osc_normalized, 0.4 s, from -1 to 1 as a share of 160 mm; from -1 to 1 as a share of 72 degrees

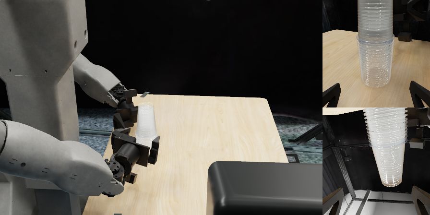R 332 -151 140, 29 96 3, -95 28 14, 89. L 297 28 61, 40 -91 -8, -91 -40 -1, 89. Camera 448 -1200 760, -5 89 -45, 100 6 0

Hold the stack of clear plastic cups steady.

[-0.025, 0.062, -0.014, 0.028, -0.115, 0.128, -0.98, 0.015, -0.030, -0.033, 0.002, -0.002, 0.002, -0.98]
